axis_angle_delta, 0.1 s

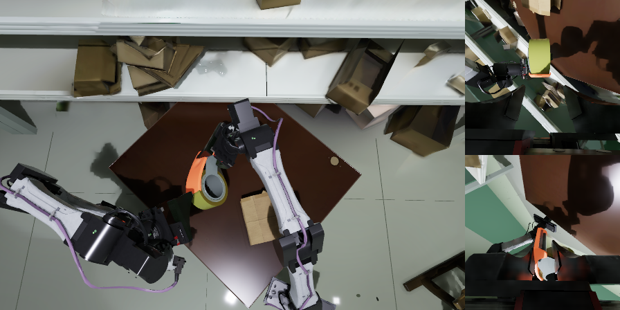R 267 114 203, -15 64 -76, -13 -77 -62, 33. L 119 115 274, 64 -36 -68, -38 61 -69, 87. Camera 73 -57 1039, 27 12 -96, 39 -92 0

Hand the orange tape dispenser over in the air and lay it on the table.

right position: 0.1 0.0 -0.6; rotation: -0.99 0.13 0.03 0.7; gripper: 0.0
left position: 0.2 -0.1 -0.1; rotation: -0.71 0.19 0.68 0.3
